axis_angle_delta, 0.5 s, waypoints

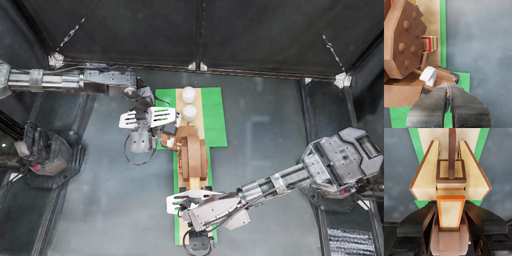R -93 -22 111, 42 4 -91, -12 99 -1, 31. L 41 97 169, -14 -20 -97, -12 98 -18, 0. Camera -260 -17 867, 44 2 -90, 8 -100 1

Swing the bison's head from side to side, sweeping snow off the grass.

right position: 0.5 0.0 0.0; rotation: -0.55 0.28 0.79 0.4; gripper: 0.0
left position: 5.7 0.8 -3.3; rotation: 0.89 0.40 0.21 0.4; gripper: 6.3
